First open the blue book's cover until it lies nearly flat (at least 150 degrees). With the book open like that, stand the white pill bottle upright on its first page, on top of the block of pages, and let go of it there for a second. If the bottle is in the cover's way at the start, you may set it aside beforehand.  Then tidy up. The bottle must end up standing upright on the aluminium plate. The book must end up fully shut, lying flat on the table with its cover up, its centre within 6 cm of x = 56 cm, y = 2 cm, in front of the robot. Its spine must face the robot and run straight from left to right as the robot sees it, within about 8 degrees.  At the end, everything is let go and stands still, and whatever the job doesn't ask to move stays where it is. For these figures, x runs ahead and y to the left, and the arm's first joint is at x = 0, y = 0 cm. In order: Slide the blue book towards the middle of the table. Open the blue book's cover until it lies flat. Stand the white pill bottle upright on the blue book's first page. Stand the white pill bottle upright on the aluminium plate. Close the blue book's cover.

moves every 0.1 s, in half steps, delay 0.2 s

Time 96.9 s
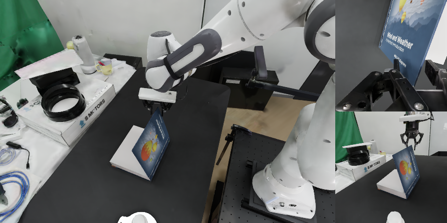C548 R489663385493599491401494510040e577536331

R448556549515486499520
R446568544514482501523
R442578544514476503513
R452568537510478502514
R448580535510480502514
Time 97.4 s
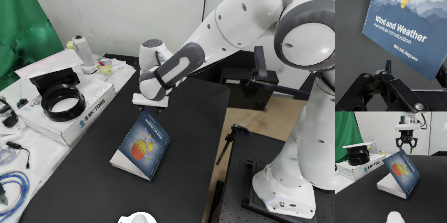C548 R481670393490600501401490504065e567541335

R444588534507480504509
R456578528505482503508
R451586529503486505500
R454596526501488504500
R456604524499492504500
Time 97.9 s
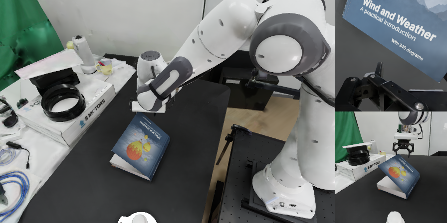C548 R473680397485599507401486493083e560547338

R461612521499494504500
R468612518
R477610514
R486602511497496495500
R490598508495494495500
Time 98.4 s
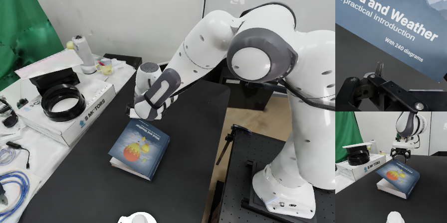C548 R467692400479597510402480490083e552555343

R497592505495494495500
R499588504495494495500
R504586503495496495500
R504586501495496495500
R497578504495496493500
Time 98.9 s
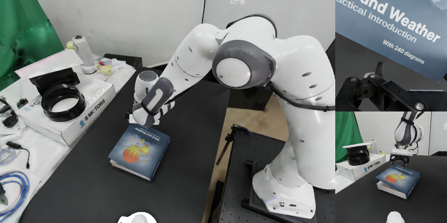C548 R464702402479597510403480490083e547562346

R491570506495494493500
R486560507495494495500
R480548510497496495500
R473538511496496497500
R471534513496496497500
